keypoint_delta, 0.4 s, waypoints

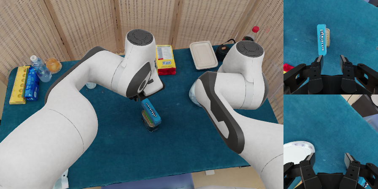R 277 783 374, 0 100 0, -67 0 -74, 62. L -7 768 399, 0 100 0, -87 0 -50, 36. Camera 1072, 0 89 46, 100 1 0

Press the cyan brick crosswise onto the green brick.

done
